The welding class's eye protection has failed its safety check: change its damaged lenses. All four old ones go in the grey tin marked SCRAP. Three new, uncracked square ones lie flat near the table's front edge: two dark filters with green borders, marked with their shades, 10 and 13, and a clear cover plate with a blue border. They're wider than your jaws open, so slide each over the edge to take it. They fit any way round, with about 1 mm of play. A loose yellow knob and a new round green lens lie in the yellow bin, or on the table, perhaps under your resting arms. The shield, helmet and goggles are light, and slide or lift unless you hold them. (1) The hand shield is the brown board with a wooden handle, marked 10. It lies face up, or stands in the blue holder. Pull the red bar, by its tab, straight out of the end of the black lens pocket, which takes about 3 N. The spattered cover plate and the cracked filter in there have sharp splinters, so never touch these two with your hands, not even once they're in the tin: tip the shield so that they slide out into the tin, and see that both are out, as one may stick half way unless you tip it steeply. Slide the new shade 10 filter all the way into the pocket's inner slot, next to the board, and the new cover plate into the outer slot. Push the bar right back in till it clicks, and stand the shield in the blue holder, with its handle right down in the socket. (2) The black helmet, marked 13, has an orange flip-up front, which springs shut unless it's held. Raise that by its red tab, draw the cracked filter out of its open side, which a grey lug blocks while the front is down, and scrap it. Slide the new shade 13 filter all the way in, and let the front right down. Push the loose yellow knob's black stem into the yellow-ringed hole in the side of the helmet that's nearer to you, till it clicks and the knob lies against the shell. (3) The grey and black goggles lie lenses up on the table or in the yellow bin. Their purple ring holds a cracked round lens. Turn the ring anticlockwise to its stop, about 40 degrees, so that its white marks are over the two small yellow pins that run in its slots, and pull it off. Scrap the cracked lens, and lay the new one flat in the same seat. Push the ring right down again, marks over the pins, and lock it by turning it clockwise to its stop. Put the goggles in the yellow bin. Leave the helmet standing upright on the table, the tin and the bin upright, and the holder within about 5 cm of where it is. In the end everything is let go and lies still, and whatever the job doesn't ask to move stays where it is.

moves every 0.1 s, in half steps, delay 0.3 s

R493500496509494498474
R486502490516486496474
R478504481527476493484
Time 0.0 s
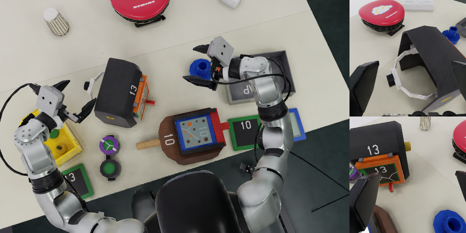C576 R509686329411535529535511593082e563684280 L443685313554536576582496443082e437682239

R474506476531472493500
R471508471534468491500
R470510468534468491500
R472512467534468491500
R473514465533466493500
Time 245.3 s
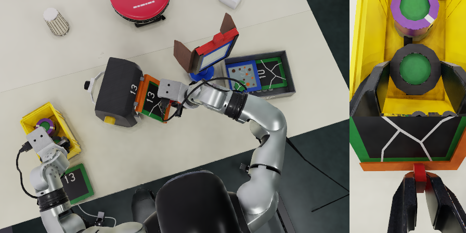C576 R499723313453587513524499597010e554673287 L411731285468582547581497559054e438689227

L507510496497500497509
L507510496
L506510495
L503508497
L503506497
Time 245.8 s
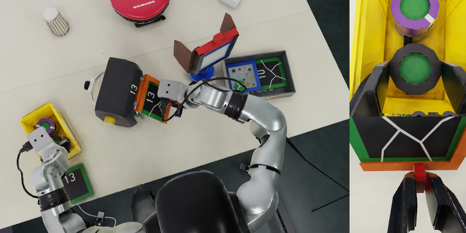C576 R499723313453587513524499597010e554673287 L411731286468582547580498559054e438689227

L503506497
L503504497
L502504499
hold
hold
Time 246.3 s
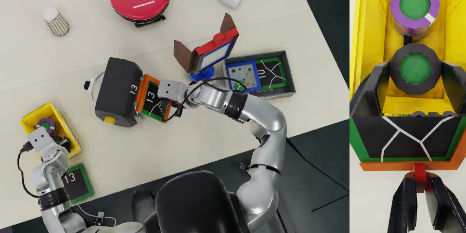C576 R499723313453587513524499597010e554673287 L411732285468582547580497560054e438689227

L502500499500502500490
L502498499
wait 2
L499496498
L498494499
L498490499
L498486499
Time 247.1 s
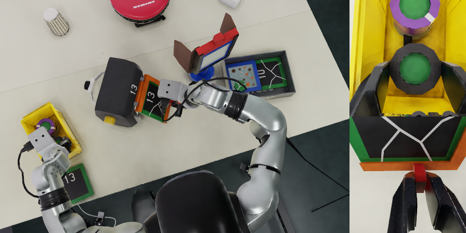C576 R499723313453587513524499597010e554673287 L411732285468583547581498559054e438689227

L498486501
L495488503
L494488505503498503514
L494490505
L492488506
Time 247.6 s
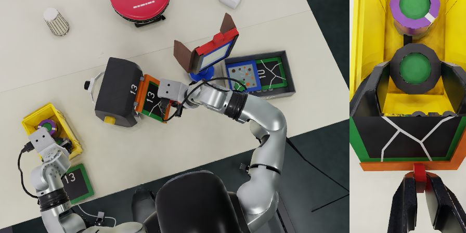C576 R499723313453587513524499597010e554673287 L412731284470584545581498558054e438689227

L492488506
L492490506
L492490506
L494492507
L494492505
L497494503
L497496503
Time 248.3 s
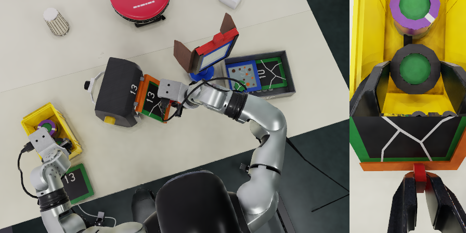C576 R499723313453587513524499597010e554673287 L412731284469584545581498558055e438689227

L499496504
hold
hold
hold
hold
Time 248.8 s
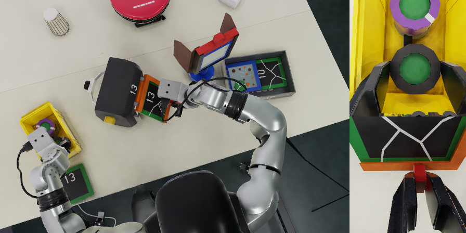C576 R499723313453587513524499597010e554673287 L412730285468583546581498559055e438689227

L501500498498500499460
L501502498498500499460
L501504498498500499460
L503506497499500498460
L503504497499500498460
L500500500500500500490
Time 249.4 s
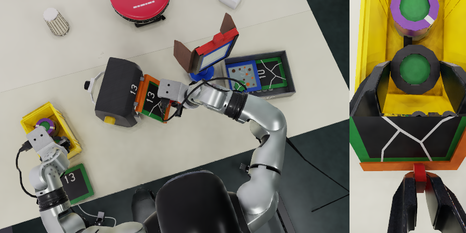C576 R499723313453587513524499597010e554673287 L411730285468582546581498559054e438689227

hold
hold
hold
L498498499
L500494500
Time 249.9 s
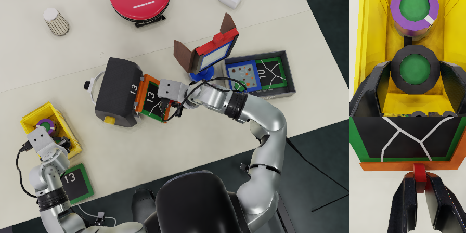C576 R499723313453587513524499597010e554673287 L411730285468583546581498559054e437689227

L500494500
L500492500
L502494501
L500496500
hold
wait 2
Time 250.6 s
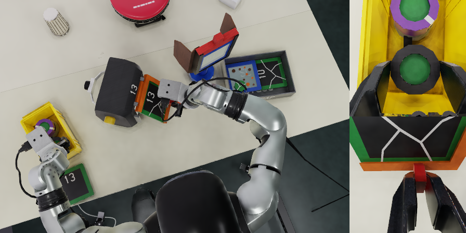C576 R499723313453587513524499597010e554673287 L411729285468583546580499559054e437689227

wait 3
L501500502500500500514
hold
hold
L501504496498500499494
L501506496498500499494
L503504497498500499495
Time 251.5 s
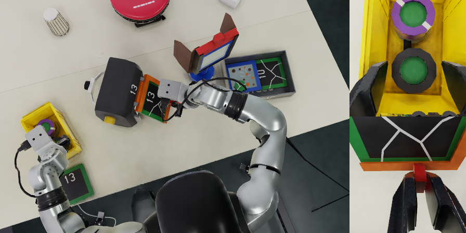C576 R499723313453587513524499597010e554673287 L411728286467582547581498559061e437688227

L501504496
L501504496
L502504499
hold
hold
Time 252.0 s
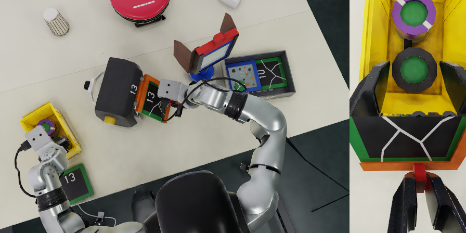C576 R499723313453587512524499597010e554673287 L411728285467582546580499559057e437688227

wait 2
L500492500
L500486500
L503470497501500498472
L503456497502500501472
L506442493504500501484
L510438493
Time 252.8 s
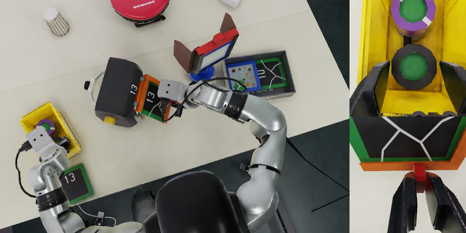C576 R499723313453587512524499597010e554673287 L412728285468583545581499559051e437688227

L528442498508508500500
L546452501510514501500
L567466507515522500500
L580476513517526499500
L577484514520524497500
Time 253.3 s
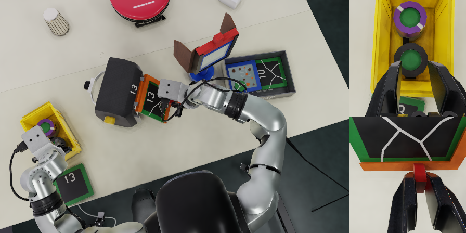C576 R499723313453587512524499597010e554673287 L415718283468582547582499557029e436687226

L578488512518522495500
L580490511519522493500
L589494510517524491500
L560494507512516493500
L562500508512514489500
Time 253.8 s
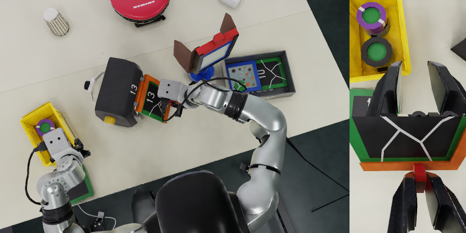C576 R499723313453587512524499597010e554673287 L430715284478576561590492542029e438690221

L569506508512512487500
L583510508515516484500e520524489
L553506505509510490500e509510490
L552508507510510486500
L564514510512510481500
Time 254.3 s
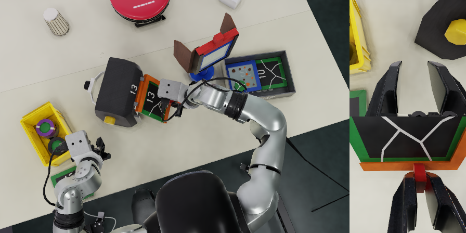C576 R499723313453587512524499597010e554673287 L447715286493570571594481528029e441693218

L572518511514510479500
L573520513517510478500
L575524516520510475500
L557520513516508480500
L551516511520508481500
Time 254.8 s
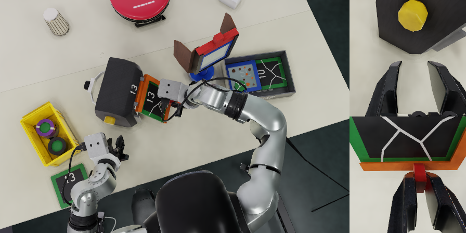C576 R499723313453587512524499597010e554673287 L461717288508563577592466518029e446699216

L555514512524508476500
L559510513531506472500
L551504517535504473500
L543496517536502475500
L539490518533502479500
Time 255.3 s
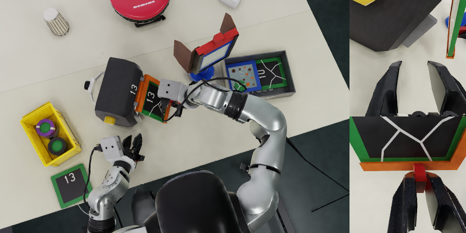C576 R499723313453587512524499597010e554673287 L474721291524548585585447506029e456705212

L531488513528502483500
L528490510520502487500
L526492505515500490500
L524492503515500492500
L524492503515500492500
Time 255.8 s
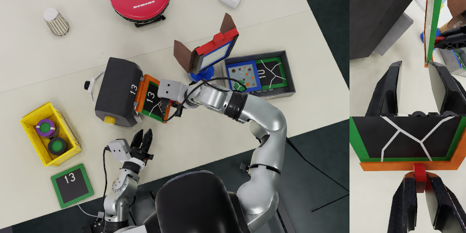C576 R499723313453587512524499597010e554673287 L481720294530523593575435492029e464707207

L524490505515502492500
L524492503513502491500
L519494499508502494500
L513498498
L513498498
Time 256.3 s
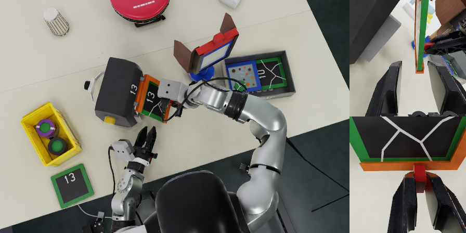C576 R499723313453587512524499597010e554673287 L484718296530511595572432485029e468708207

L511500497
L513498498
L509498498
L504498499
hold
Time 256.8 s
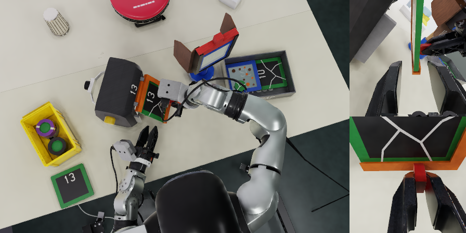C576 R499723313453587512524499597010e554673287 L485717296530508595571432483029e469708207

hold
L503500505
L505500510
L508502517
L506502523501500498500
L507504527
L506504529
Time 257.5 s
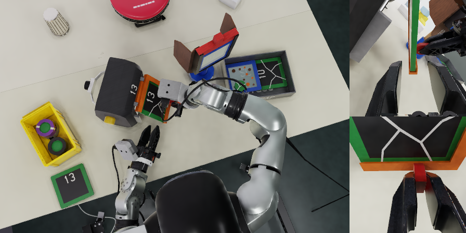C576 R499723313453587512524499597010e554673287 L486717297531507595570431483029e469709208

L507504527
L506504523
L505504520
L505504518
L505504518
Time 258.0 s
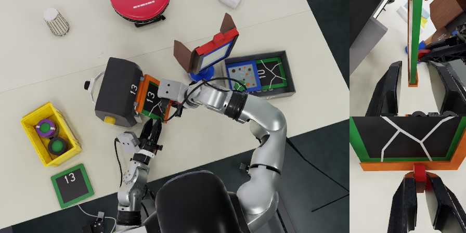C576 R499723313453587512524499597010e554673287 L487717302531506595569430482029e470710213

L505504518
L504502514
L502502509
L501500504
hold
